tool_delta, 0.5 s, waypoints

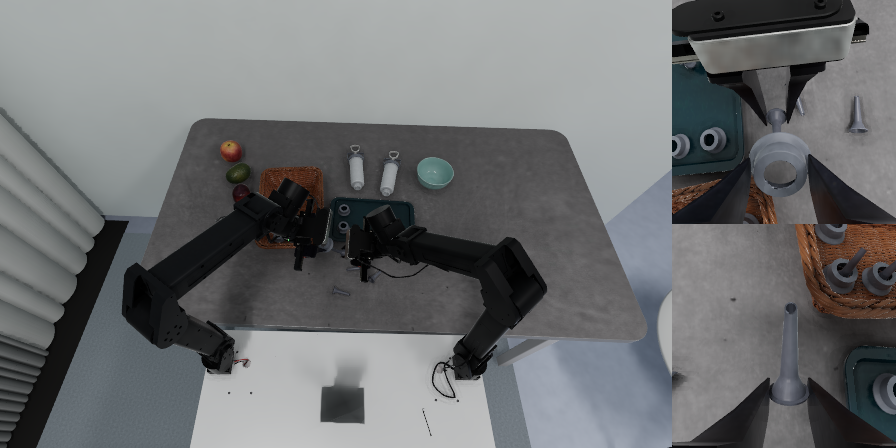R 34 874 463, -65 73 23, 8 -23 97, 21. L -26 776 438, 55 82 15, -16 29 -94, 31. Camera 953, 1 84 54, 100 -1 0

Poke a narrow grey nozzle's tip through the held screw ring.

R533504485489540497479 L501495501503499498469
